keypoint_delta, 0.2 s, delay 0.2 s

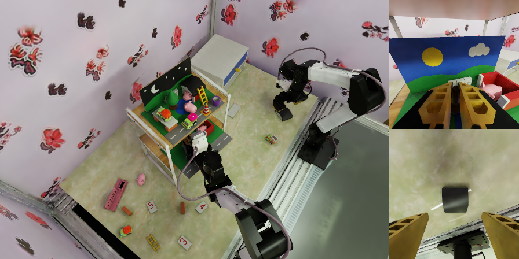R 437 958 710, 0 100 0, 91 1 41, 89. L -25 816 459, -49 7 87, 87 1 49, 11. Camera 1024, 0 86 52, 100 0 0

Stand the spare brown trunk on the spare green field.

R500500500496500498504500502 L501503499518502509482501489
